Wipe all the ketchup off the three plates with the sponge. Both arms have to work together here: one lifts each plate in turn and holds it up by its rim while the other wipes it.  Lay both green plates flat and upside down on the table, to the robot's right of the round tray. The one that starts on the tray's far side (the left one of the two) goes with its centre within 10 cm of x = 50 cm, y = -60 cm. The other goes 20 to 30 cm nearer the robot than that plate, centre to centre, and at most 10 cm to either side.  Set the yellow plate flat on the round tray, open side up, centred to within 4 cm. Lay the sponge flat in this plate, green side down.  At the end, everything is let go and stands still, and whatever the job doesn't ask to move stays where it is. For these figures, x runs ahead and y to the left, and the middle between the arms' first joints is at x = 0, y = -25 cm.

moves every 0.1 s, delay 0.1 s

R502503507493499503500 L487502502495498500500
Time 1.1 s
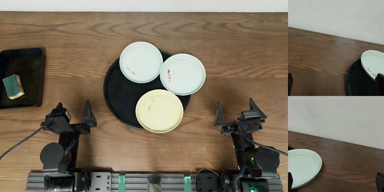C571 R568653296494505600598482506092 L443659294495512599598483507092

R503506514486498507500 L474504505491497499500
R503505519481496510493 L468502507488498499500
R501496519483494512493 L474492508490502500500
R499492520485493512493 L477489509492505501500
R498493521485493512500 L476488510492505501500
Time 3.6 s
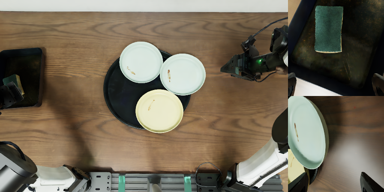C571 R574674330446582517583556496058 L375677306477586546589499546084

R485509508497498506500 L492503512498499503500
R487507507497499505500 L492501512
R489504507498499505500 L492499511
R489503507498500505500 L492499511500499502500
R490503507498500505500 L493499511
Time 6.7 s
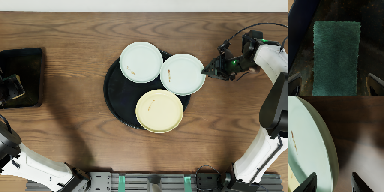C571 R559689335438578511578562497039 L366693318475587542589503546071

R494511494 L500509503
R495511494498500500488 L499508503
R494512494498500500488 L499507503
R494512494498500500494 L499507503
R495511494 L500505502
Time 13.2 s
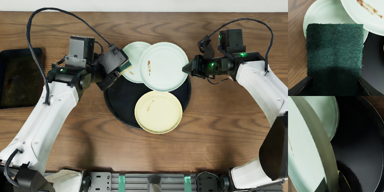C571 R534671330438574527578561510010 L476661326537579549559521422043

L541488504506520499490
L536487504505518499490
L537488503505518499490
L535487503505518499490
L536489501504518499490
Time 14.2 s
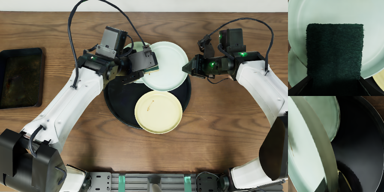C571 R534671331438573528578562511010 L496661328549578539529528408043

L516490500502508497490
L515489499502507497490
L515489500501507497490
L515489500501507497490
L514490500501507497490
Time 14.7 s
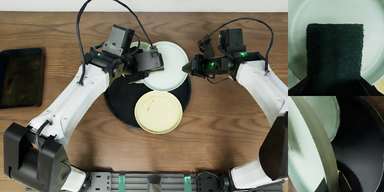C571 R534671331438573528578562511010 L501661328551578536521529407043

L510490499501505497490
L508490499501504497490
L506490499501503497490
L506490499501503497490
L506490499501503497490
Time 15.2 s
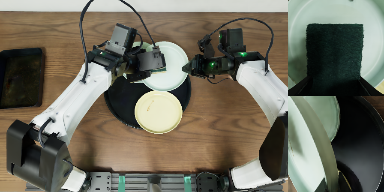C571 R534671331438573528578562511010 L502661328552578535519530406043

L506490499501503497490
L505491499500502497490
L503494499
L502496500
hold
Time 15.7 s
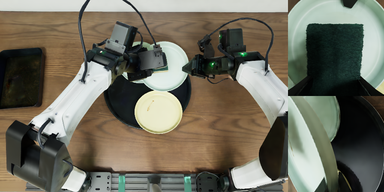C571 R534671331438573528578562511010 L504659328555577534517529406043

hold
hold
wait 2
L506510510496501497490
L513519519492502495490
L511520516492502495490
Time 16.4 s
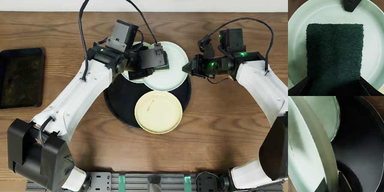C571 R534671331438573528578562511010 L507660331557576531516527405043

L505521511491502497490
L500516511491501497490
L496515515491501497490
L493519515490501497490
L493515503493501497490
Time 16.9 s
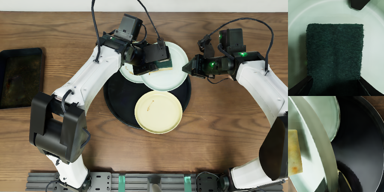C571 R534671331438574528578562510010 L509668335560578518514512402043

L492512493497500499490
L496515480502498501490
L499518468505498502490
R497498500 L500517464511495505490
R497498501 L505519464514494506490
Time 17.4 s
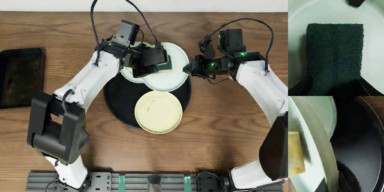C571 R534671330440575527579560509010 L510670331564573526514522403043

R497498501 L498516477516492507490
R497498501 L487511490517490507490
R498498500 L479508503515490507490
R498499499 L476507510512491508490
L476507517503493507490
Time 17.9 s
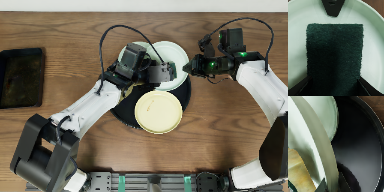C571 R534671331439574528579561511010 L513670327563565543517543411043

R499500497 L476506523497494507490
R499501497 L479505528489496505490
R500502498 L484507531484498503490
R501502498 L487509516481500501490
R501501498 L487510503480501500490
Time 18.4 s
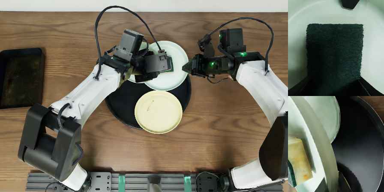C571 R534670331438573528578562511010 L510669332560573533516530406043

L492512489483501500490
R501500502 L498515481486501499490
R502501503 L504517476490500500490
R502501503 L506519474492500501490
R502501503 L506509480496499502490
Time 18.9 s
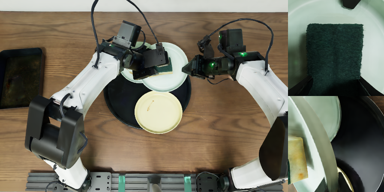C571 R534671330438574526578562510010 L509669331562576521514516402043

R500500502 L504497485500498502490
R499499502 L497482489507496503490
L490470490513495503490
R502502500 L475468493513495503490
R504503501500502497492 L463472497510495503490
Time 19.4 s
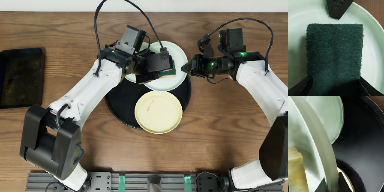C571 R533670330436572527576564511010 L511664327561575526514521403043

R504504501500502496492 L454481498506496503490
R505504501500502496492 L459492499504497503490
R505504501499502497492 L459496496503499502490
R504503500499501497492 L458498492
R502502500 L455497491
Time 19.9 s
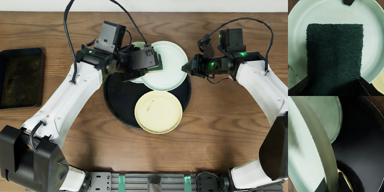C571 R533670331437573528577563511010 L497658327558574533518528406043

R502502499 L465496492503502500490
R501500500 L471496491503502500490
L474498490502503500490
L475499490
L478499491
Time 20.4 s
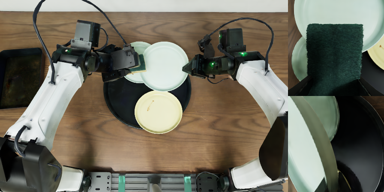C571 R534671331439574527578561510010 L484657327558575533518528406043

L483498491
L485498491
L487499491
L487498491
L488499491
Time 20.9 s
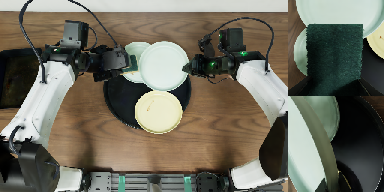C571 R534670331439574527578561510010 L478657326558575533517529406043

L488498492
L490498492
L493498492
L495498493
L496498493
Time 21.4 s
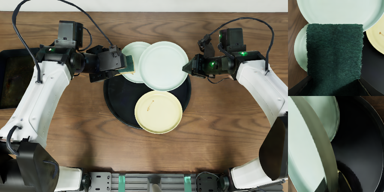C571 R534670331439574527578561510010 L476657326558575533516529406043

L496498492
L496498493
L497499494
L499501496
L499502497
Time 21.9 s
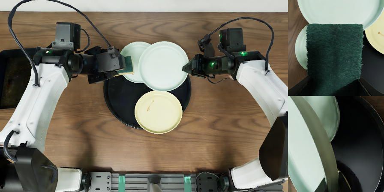C571 R534670331439574527578561510010 L475656324559574533516530406043

L499502499
hold
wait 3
R514491495501500493492
R529483489502500485492
R540474489505499478492
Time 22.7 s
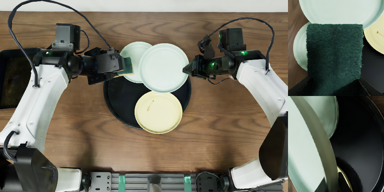C571 R535671328440577523580560508010 L474656324559574533517529406043

R550464493510499474492
R553460496512498472492
R555463493511498471492
R554469492509498471492
R553471491509499471492
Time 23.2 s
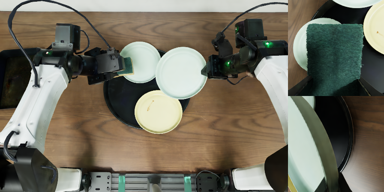C571 R552660322466591523594532513010 L474656324559574533517529406043

R541478495508500477492
R541479493507500477492
R545479490505500475492
R549478487506500472492
R551477488507500470492
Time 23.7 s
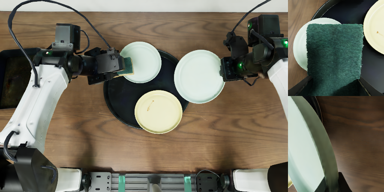C571 R563655319487596526598508518010 L474656324559574533517529406043

R550480487506501469492
R549485485504501469492
R548492483503502469492
R547496482503502469492
R546498483502502468492
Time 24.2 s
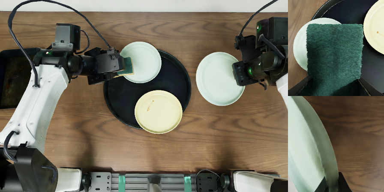C571 R577650316516593533595476520010 L474656324559574533517529406043

R545498482502502468492
R543498482502502468492
R542498481501501468492
R541497480501502467492
R540498479500502467492
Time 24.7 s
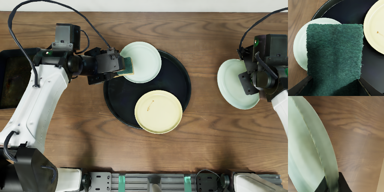C571 R592652313547579539580443520009 L474656324559574533517529406043

R537501479500503467492
R534504480500503467492
R529509480499503467492
R524513480497503467492
R521516479497504468492
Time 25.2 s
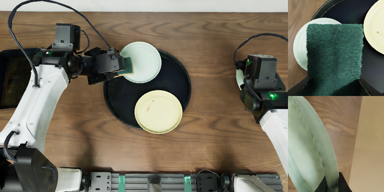C571 R601656312568558545558420516009 L474656324559574533517529406043

R520517478496505468492
R515517477496506473492
R511519477495506477492
R504518477496506481492
R499515476496507483492
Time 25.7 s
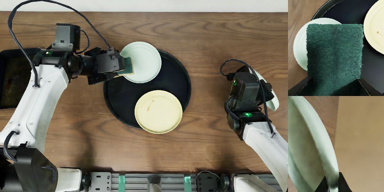C571 R604663311581532549531406510009 L474656324559574533517529406043

R496514476495505489514
R497515475494504495500
R495521475494504499496
R492521478498505502489
R490522479501506505504
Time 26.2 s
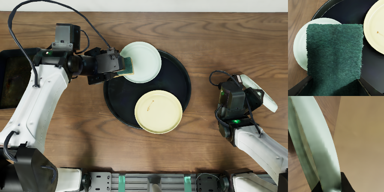C571 R600669306584528547523404517013 L474656324559574533517529406043

R488529480500505507505
R488532484503504509513
R488527489507505509511
R493518491507505506505
R496516493507505505517
